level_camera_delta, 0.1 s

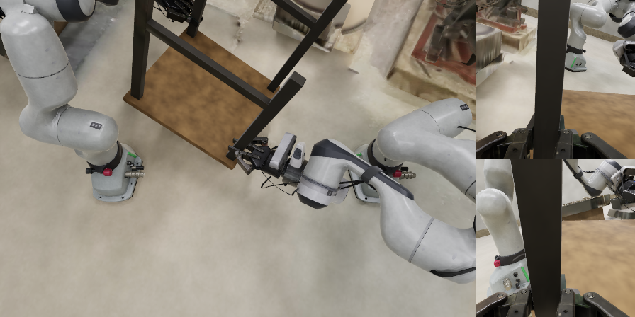R -15 912 310, -88 11 46, 47 23 85, 27. L -147 905 772, 80 33 -50, -41 -30 -86, 27. Camera 1127, 0 96 28, 100 0 0

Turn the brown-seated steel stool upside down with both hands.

R526496508506496495474 L523473518506501478473
